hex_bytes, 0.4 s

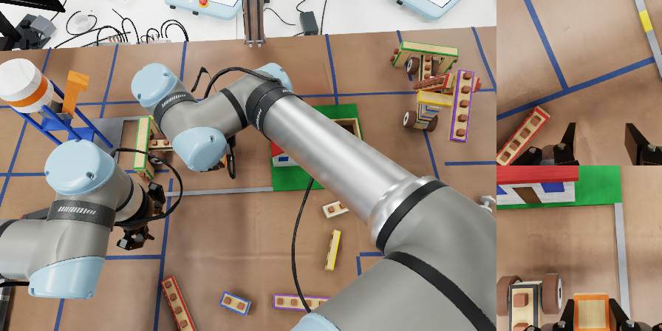R -110 730 345, 23 97 1, 1 0 -100, 31. L -241 680 165, 0 100 0, 36 1 93, 47. Camera 828, -5 91 41, 100 5 0

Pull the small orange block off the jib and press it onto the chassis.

74B7117BE8038007F1FF6802804803800800800777
